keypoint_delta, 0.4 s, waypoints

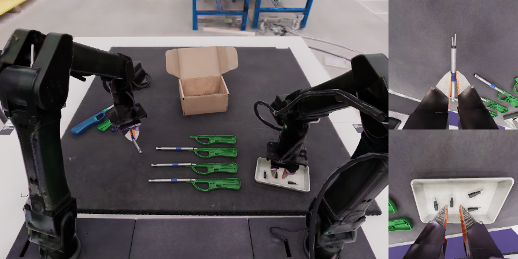R 244 592 442, 0 100 -1, 97 -1 -24, 24. L -200 557 563, 0 100 0, 86 0 50, 9. Camera 623, 0 69 73, 100 1 0

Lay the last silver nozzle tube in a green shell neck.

R500500500504500499496500501 L539497511493501483503501514
